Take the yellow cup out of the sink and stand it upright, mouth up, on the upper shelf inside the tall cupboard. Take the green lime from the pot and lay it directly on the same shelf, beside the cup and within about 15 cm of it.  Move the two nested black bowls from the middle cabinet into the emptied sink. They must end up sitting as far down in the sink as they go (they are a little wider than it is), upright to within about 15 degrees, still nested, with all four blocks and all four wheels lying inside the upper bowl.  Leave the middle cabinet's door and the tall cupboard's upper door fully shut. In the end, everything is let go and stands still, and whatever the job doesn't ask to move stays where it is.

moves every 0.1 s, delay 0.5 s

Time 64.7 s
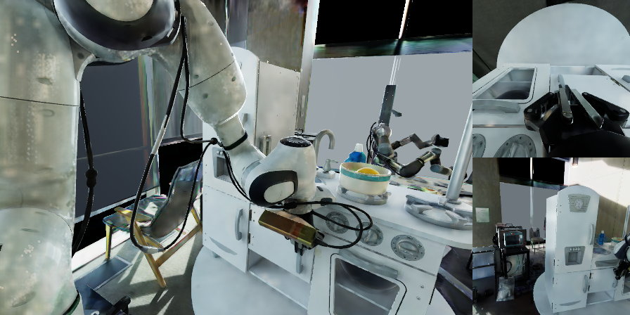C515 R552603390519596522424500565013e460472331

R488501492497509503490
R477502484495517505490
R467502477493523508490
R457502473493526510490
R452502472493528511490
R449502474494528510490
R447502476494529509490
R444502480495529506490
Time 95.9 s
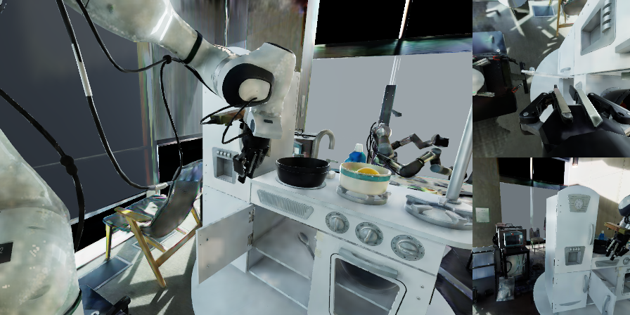C515 R507555405486595528561486578036e428466310

R473527508490496492500
R475530508490495492500
R473535510489495492500
R480528508492496494500
R486535507494497496500
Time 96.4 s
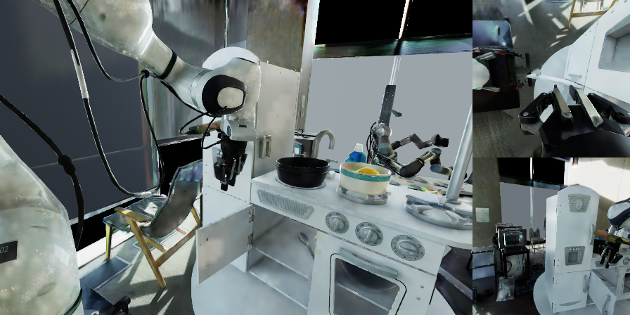C515 R495563408491598515553492585036e425466311

R492541505495498496500
R494547504495499496500
R498553501496499497500
R502555498497498497500
R505552496498498498500
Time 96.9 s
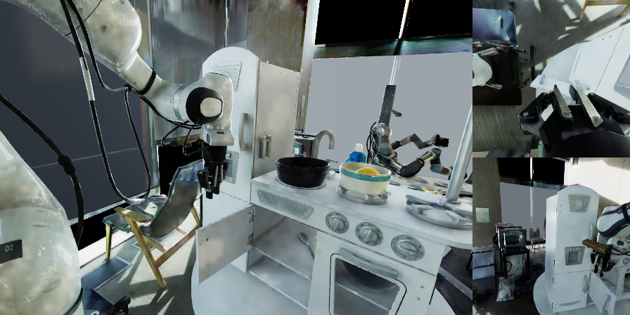C515 R485572411497600504546498589036e425466314

R515540486499493496500
R524528478499488494500
R525517477499487494500
R530509472499483493500
R533504470500480492500
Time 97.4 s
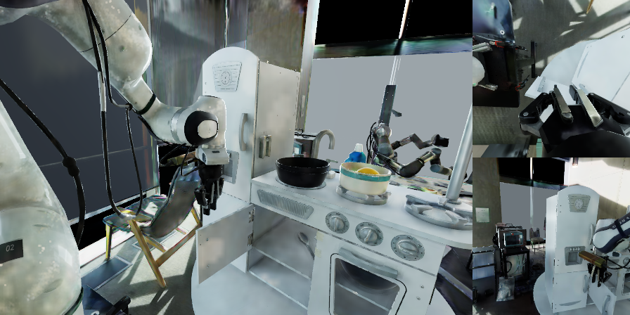C515 R484588411500600501543499590036e430466319

R528502474500483493500
R528500474500481492500
R529500475499477491500
R532499477499474490500
R534500478499473489500
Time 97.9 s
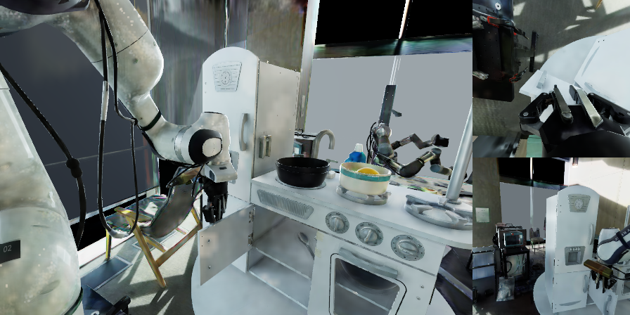C515 R492596404505600501528498596036e433466321

R535500481500472489500
R535500484500472489500
R536500487499472490500
R536501490499472490500
R537502495499472490500
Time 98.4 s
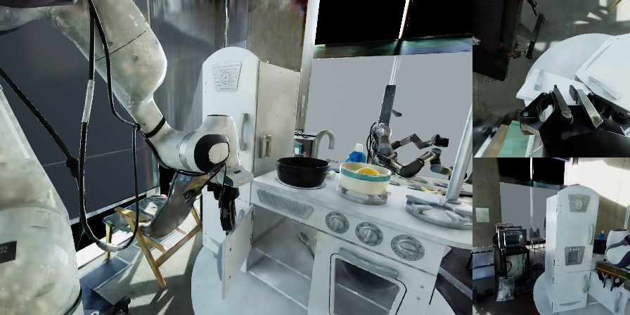C515 R504595397514599503501497600036e433466319

R538505499499472490500
R538507503498471490500
R538507506498471490500
R542508513498472491500
R543508517498475492500
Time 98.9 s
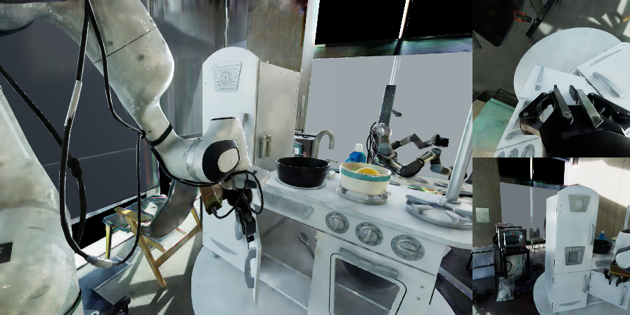C515 R517594393525596511467498595036e435466318

R537508518498481494500
R531510521499486496500
R525510522499490497500
R521509522500492498500
R519508520500494498500
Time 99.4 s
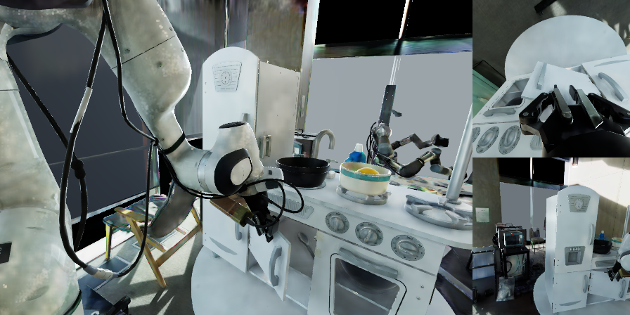C515 R530594394531593519438505578036e442466321

R516507517500495499500
R514506515500495499500
R511506512500496499500
R510505512500497499500
R509505513
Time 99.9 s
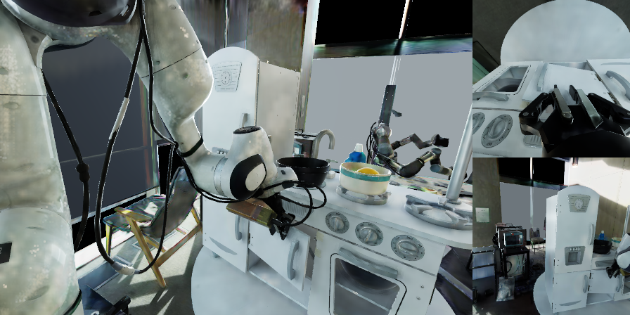C515 R539595399533592522429508570036e449468326

R509505513
R508505512
R507505510
R505505508
R504505506
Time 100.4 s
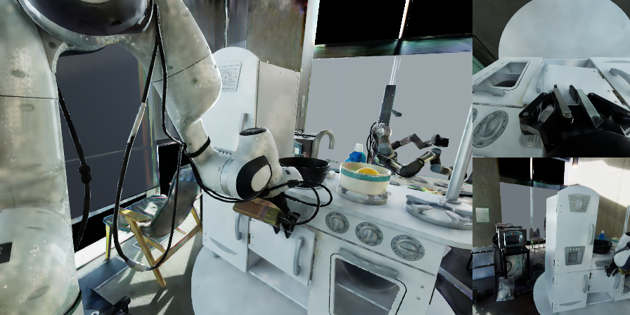C515 R542596401533592523428509569036e452469328

R503504506
R503504506
R502504505
R503503504
R503501504
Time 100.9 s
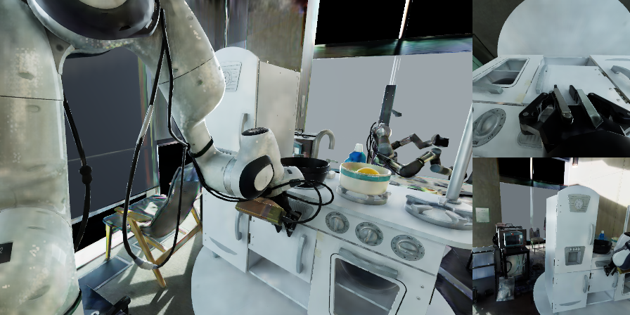C515 R544596403533592523428509568036e453470330

R503499503
R503498503
R503497504
R503497503
R494493493501500500540
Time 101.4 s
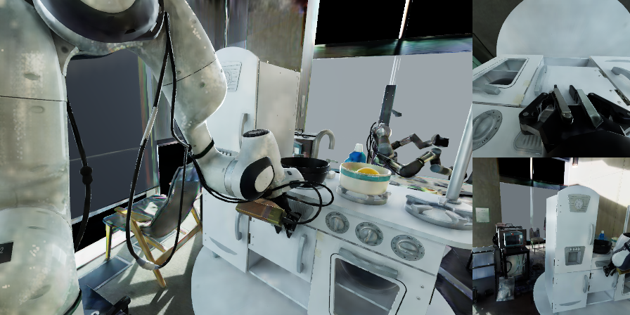C515 R543598404532592523427509567036e454470330

R485489483501500500540
R467477474501501500540
R449466465501501500540
R432456461500501500532
R440463466500501501523
R434461466499501501513
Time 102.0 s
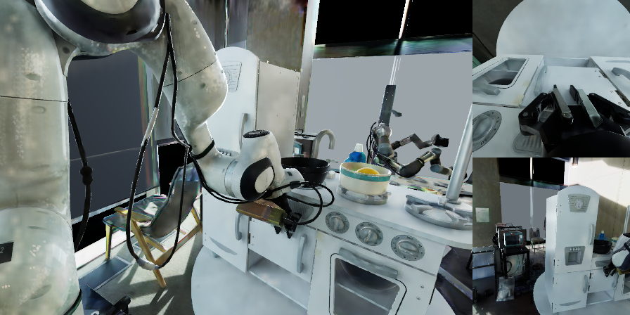C515 R544597403532592523426509567048e452469329

R438466468
R439469470498502502500
R452480474499503502500
R465489477499503502500
R477499480498503502500
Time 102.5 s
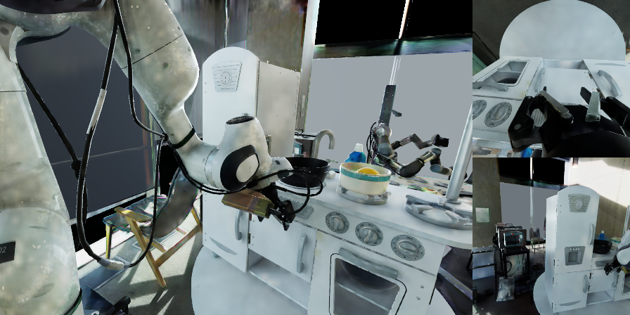C515 R531586398534591525425509566089e439466318

R483504483498503502500
R486506485498503502500
R487506486498503502500
R489503488498503501500
R492500492
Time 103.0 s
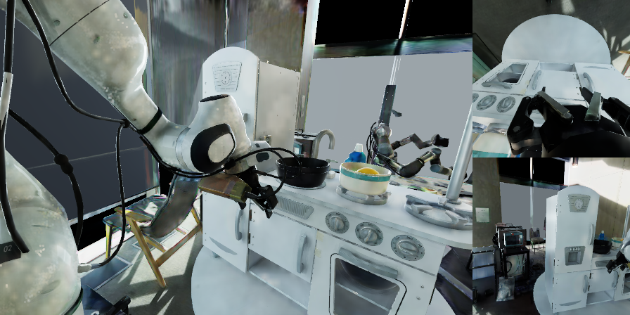C515 R520576394533591526425509565089e424466306

R496498494
R500498496
R503499497
R504501499
R503501501
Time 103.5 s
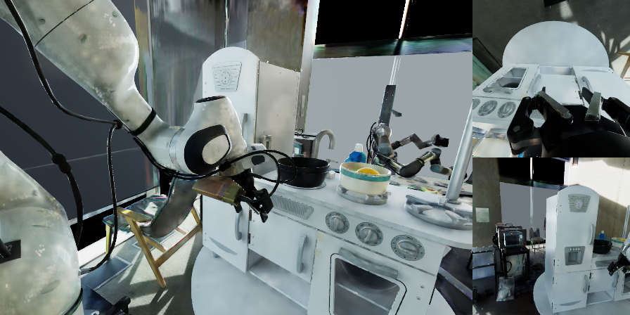C515 R516578392532592524426508567089e422467304

R502502502
R502502502
R502502502
R502502502
R502501502
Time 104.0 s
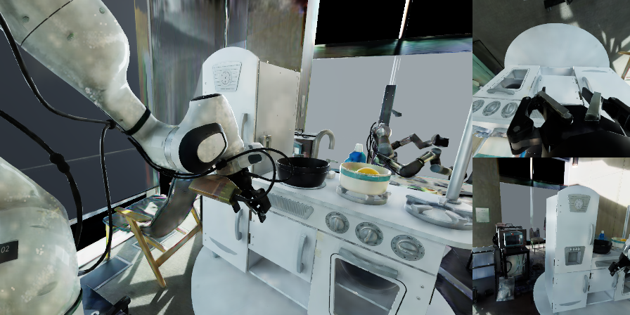C515 R516577390533592523427509568089e420467303

R502501502
R502500502
R502499502
R503499502
R502498502
R502499502
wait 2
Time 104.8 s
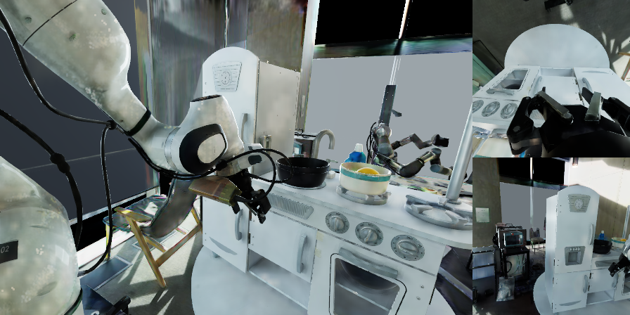C515 R515578390533592523427509567089e420467303

hold
hold
hold
hold
hold
hold
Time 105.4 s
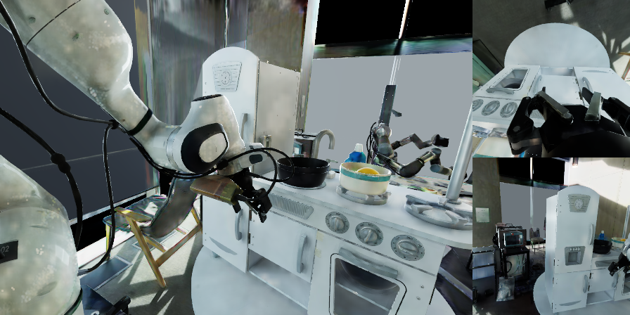C515 R516578391533592523427509567089e420467304

hold
hold
hold
hold
hold
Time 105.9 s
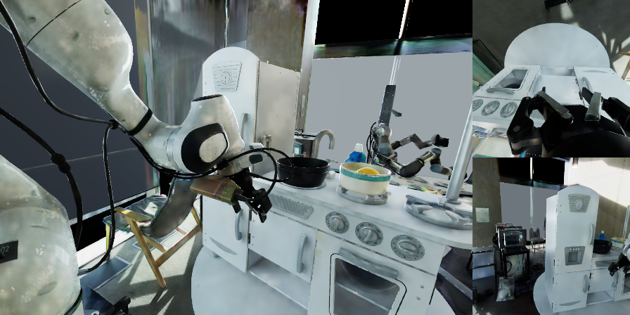C515 R516578391533592523427509567089e420467304

hold
hold
hold
hold
hold
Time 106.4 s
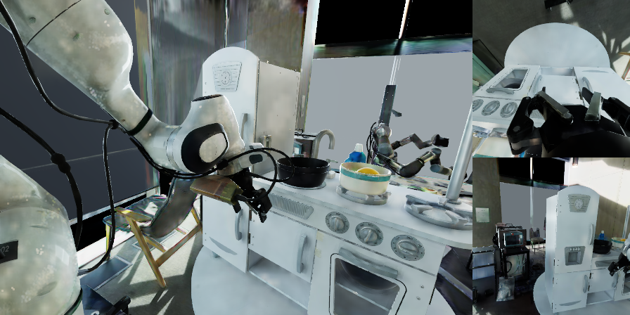C515 R516578391533592523427509567089e420467304

done
